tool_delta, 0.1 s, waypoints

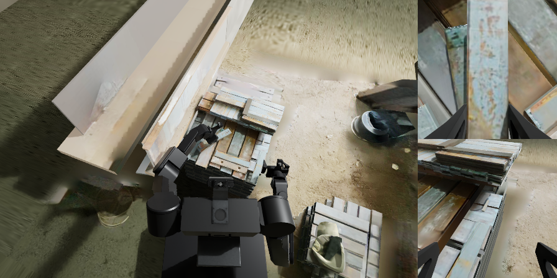R 378 1179 531, 3 35 93, 100 1 -3, 99. L 42 1225 715, 39 89 23, 52 -1 -85, 42. Camera 1288, 1 86 50, 100 -1 0

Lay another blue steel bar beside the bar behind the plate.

R500500501501499500500 L526538502486501531486
